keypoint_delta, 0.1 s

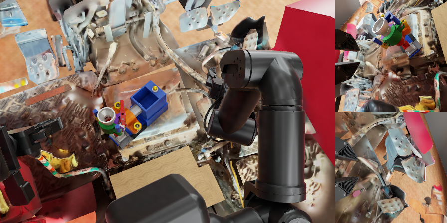R 180 980 633, 3 54 84, 97 19 -15, 30. L -300 789 347, 27 71 65, -93 37 -1, 21. Camera 1167, 0 90 44, 100 0 0

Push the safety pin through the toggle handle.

R520514513503503498495499501 L500500500496502500504498500
